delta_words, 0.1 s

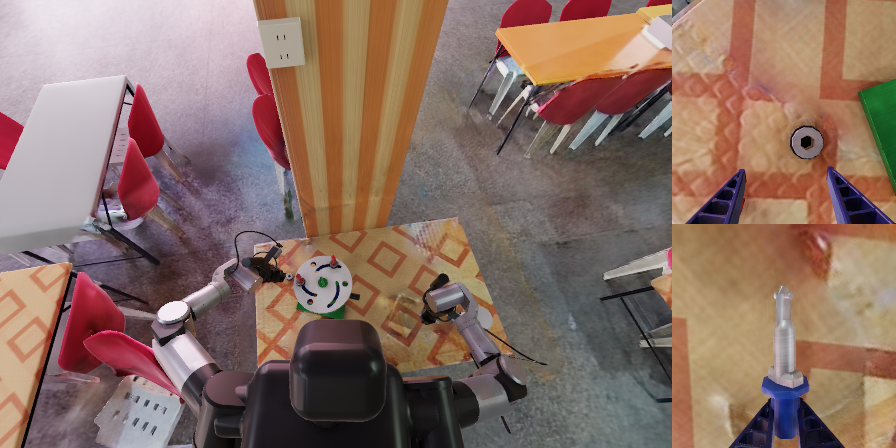R 332 1257 268, 3 100 -1, -48 1 -88, 15. L -261 1217 442, 28 87 40, 86 -3 -52, 54. Camera 1314, -2 88 48, 100 2 0

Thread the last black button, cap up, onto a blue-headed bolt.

R right 0 tipaway 0 close 15 L down 7 near 3 tipaway 0 open 1
